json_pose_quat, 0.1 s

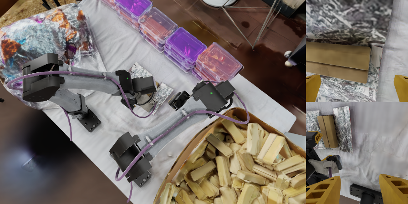R 286 -151 197, -2 33 -94, 9 -94 -34, 46. L 239 30 48, 24 3 -97, -97 -10 -24, 90. Camera 98 -202 893, 19 19 -96, 71 -71 0
{"right": {"position": [0.286, -0.151, 0.197], "rotation": [0.170, -0.984, -0.044, 0.002], "gripper": 0.046}, "left": {"position": [0.239, 0.030, 0.048], "rotation": [0.091, -0.739, 0.664, -0.077], "gripper": 0.090}}

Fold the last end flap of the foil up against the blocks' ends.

{"right": {"position": [0.285, -0.151, 0.197], "rotation": [0.170, -0.984, -0.044, 0.003], "gripper": 0.047}, "left": {"position": [0.242, 0.028, 0.027], "rotation": [0.089, -0.739, 0.664, -0.074], "gripper": 0.091}}
